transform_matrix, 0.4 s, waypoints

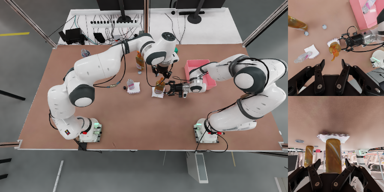R 345 -160 102, 13 93 -34, -99 13 0, 89. L 337 -101 322, -4 -2 -100, -46 -89 4, 65. Camera -96 14 1051, 36 1 -93, 0 -100 -1
right matrix: -0.044 -0.991 0.127 0.345 -0.334 0.134 0.933 -0.160 -0.941 -0.001 -0.337 0.102; gripper: 0.089
left matrix: 0.890 -0.456 -0.036 0.337 -0.456 -0.889 -0.023 -0.101 -0.021 0.037 -0.999 0.322; gripper: 0.065

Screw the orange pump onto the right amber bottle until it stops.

right matrix: -0.044 -0.991 0.127 0.345 -0.335 0.134 0.933 -0.161 -0.941 -0.001 -0.338 0.103
left matrix: 0.740 -0.672 -0.003 0.342 -0.672 -0.740 0.006 -0.116 -0.006 -0.002 -1.000 0.319
